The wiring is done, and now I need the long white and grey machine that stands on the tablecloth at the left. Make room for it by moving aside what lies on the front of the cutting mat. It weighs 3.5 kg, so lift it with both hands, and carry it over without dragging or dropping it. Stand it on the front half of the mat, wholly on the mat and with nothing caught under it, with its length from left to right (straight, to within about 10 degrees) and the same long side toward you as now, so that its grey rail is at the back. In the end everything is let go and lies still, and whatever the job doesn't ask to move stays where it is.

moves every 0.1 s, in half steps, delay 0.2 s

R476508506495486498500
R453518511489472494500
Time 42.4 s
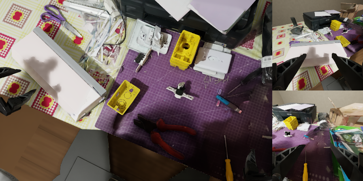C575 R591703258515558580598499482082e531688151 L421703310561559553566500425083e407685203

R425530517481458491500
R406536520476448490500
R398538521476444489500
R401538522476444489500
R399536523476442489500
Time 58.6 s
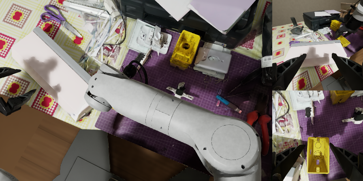C575 R495733309516596523583500444081e545640254 L421703310561559553566500425083e407685203

R497502499499500503474e503510497
R497502499499500503474
R497502497498500501485
R497502497500500500495
R498502496500500500495
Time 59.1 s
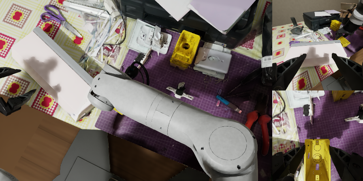C575 R495736310516596523583500444061e545643254 L421703310561559553566500425083e407685203

R499500498500500500495
R499500498500500500505
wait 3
R512472502
R523442503
R556436530502490499500
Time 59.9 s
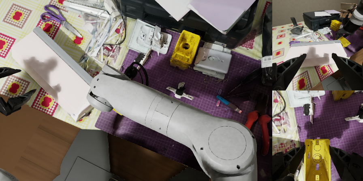C575 R495736309516596522583499444061e546642253 L421703310561559553566500425083e407685203

R580452545503478501500
R590474560502484499500
R582486570502488499500
R567500576
R563508578e483520505
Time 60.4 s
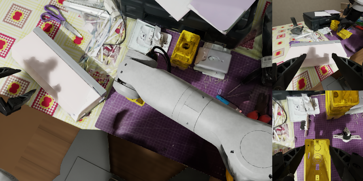C575 R512726319512596524590500456061e555637251 L421703310561559553566500425083e407685203

R534532551e474534505
R513554521
R500548504
R503532501
R501512502
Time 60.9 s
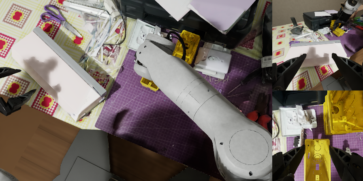C575 R521735330512596524589500455061e552641252 L421703310561559553566500425083e407685203

hold
hold
hold
R499500503500500500516
R501500502500500500516
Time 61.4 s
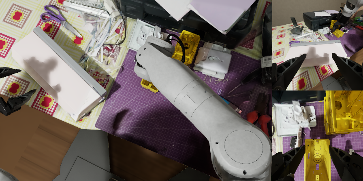C575 R521736330512596524589500455061e551643252 L421703310561559553566500425083e407685203

R500500500500500500510
hold
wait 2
R498470494
R494440485
R474412480506500504507 Le474478485
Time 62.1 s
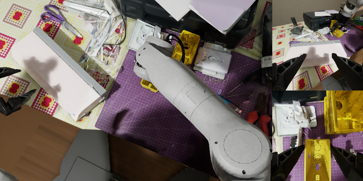C575 R521736328513596523589499455076e553641251 L421703310561559553566500425083e406684203

R458408472509502505507 Le466472482
R429434461516504513500 L500506494
R407460455522504521500
R398476443522504521500 L496502526495500493500e455476517
R396480444522506521500 L488506549489500485500e432472544
